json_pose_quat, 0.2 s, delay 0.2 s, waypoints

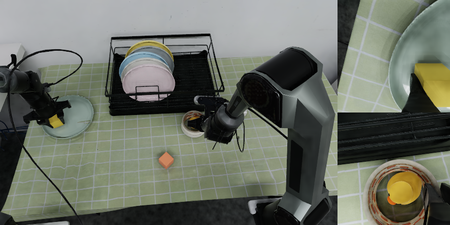R 329 -201 34, 57 -8 -82, -15 -99 0, 10. L 385 328 23, -1 1 -100, 36 -93 -1, 31. Camera -30 -23 702, 52 -6 -85, -10 -99 1
{"right": {"position": [0.329, -0.201, 0.034], "rotation": [0.022, 0.951, -0.072, 0.299], "gripper": 0.010}, "left": {"position": [0.385, 0.328, 0.023], "rotation": [0.004, -0.983, -0.185, 0.007], "gripper": 0.031}}

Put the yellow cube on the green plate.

{"right": {"position": [0.329, -0.202, 0.034], "rotation": [0.018, 0.952, -0.067, 0.298], "gripper": 0.000}, "left": {"position": [0.387, 0.327, 0.024], "rotation": [0.003, -0.983, -0.182, -0.001], "gripper": 0.000}}
